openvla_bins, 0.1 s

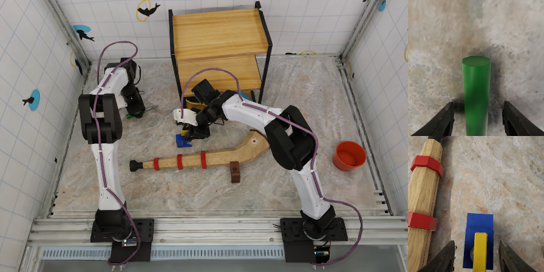R -64 -8 1007, -61 45 65, -12 -87 48, 40. L -271 -98 1145, 3 48 88, -40 -80 45, 44. Camera 951, -4 -49 -87

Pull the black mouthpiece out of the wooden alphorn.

136 129 122 123 130 127 106 127 124 120 130 130 134 120
